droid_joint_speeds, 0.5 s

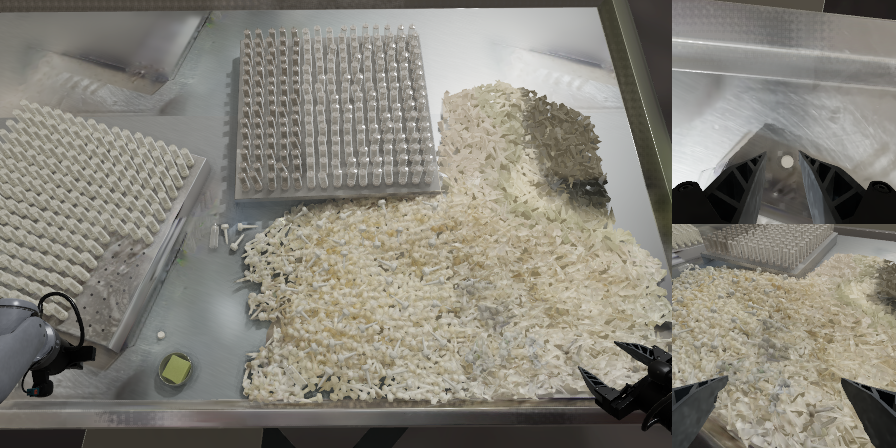R joints -5 40 -5 -99 62 11 63, 252 -491 205, 69 43 -59, 50 -86 -4, 82. L joints 98 30 -61 -105 59 -49 -4, 277 472 67, 0 1 -100, -8 100 1, 24. Camera 66 -44 1157, 42 0 -91, 0 -100 -1

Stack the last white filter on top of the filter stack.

[0.00, 0.00, 0.00, 0.00, 0.00, 0.00, 0.00, 0.01, 0.57, -0.03, -0.41, 0.25, 0.80, 0.17, 0.66, 0.72]
